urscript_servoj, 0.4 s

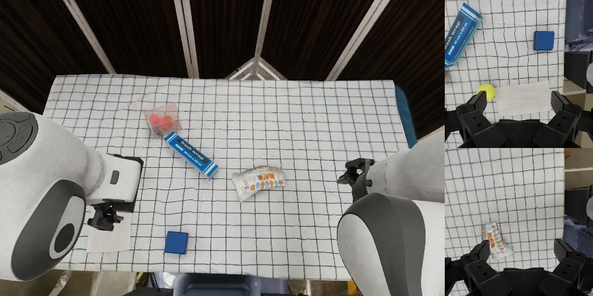R joints -1 -41 -2 -152 1 111 45, 333 -263 320, 1 3 -100, -100 6 -1, 85. L joints -3 -39 -3 -155 -3 115 43, 333 211 290, 0 -1 -100, -100 4 0, 85. Camera 237 -11 849, 37 1 -93, 4 -100 0
servoj([-0.0217, -0.7208, -0.0292, -2.6452, 0.0128, 1.9371, 0.7938]) # right
rq_move(0) # right
servoj([-0.0534, -0.6830, -0.0502, -2.6973, -0.0447, 2.0149, 0.7504]) # left
rq_move(0) # left

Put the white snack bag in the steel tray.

servoj([-0.1063, -0.7333, -0.0845, -2.6258, -0.0497, 1.8934, 0.7916]) # right
servoj([-0.1073, -0.5304, -0.1510, -2.6581, -0.1113, 2.1187, 0.6129]) # left
